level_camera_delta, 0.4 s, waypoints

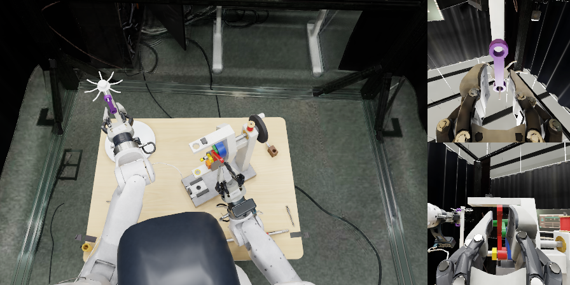R 51 902 370, -32 -75 58, 88 -1 47, 18. L -299 890 559, -39 0 92, -92 0 -39, 27. Camera 1255, 2 90 44, 100 -2 0

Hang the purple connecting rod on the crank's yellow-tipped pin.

R500499500500501500501 L495498510500500500501
